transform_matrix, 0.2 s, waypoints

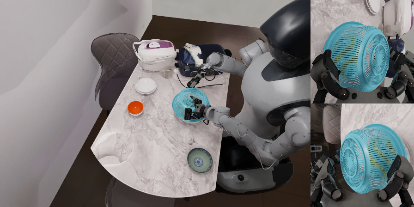R 314 -278 196, 70 48 -53, -14 -63 -76, 121. L 346 -132 192, 46 -70 -54, -13 -66 74, 121. Camera 644 505 1158, -7 -58 -81, -99 12 0
right matrix: 0.697 -0.144 0.703 0.314 -0.611 -0.634 0.475 -0.278 0.377 -0.760 -0.530 0.196; gripper: 0.121
left matrix: 0.879 -0.126 0.460 0.346 0.272 -0.658 -0.702 -0.132 0.391 0.742 -0.544 0.192; gripper: 0.121

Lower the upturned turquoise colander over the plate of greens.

right matrix: 0.706 -0.132 0.696 0.307 -0.605 -0.623 0.496 -0.277 0.368 -0.771 -0.520 0.200
left matrix: 0.887 -0.139 0.440 0.334 0.260 -0.635 -0.727 -0.146 0.380 0.760 -0.527 0.197
